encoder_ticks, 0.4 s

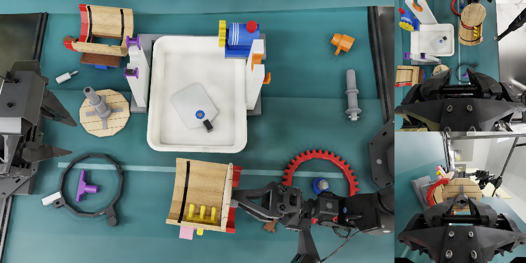R joints 32 18 55 38 -79 -100, -98 -63 137, 12 99 1, 1 -1 100, 36. L joints -10 -44 42 6 58 -11, -22 220 252, -1 -58 -82, -100 1 0, 42. Camera -176 0 785, 30 2 -95, 3 -100 -1
2408,2256,2677,2483,1154,908,36,1937,1543,2521,2113,2711,1925,42

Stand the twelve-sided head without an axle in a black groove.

2408,2267,2676,2486,1150,909,24,1937,1543,2521,2113,2711,1925,42
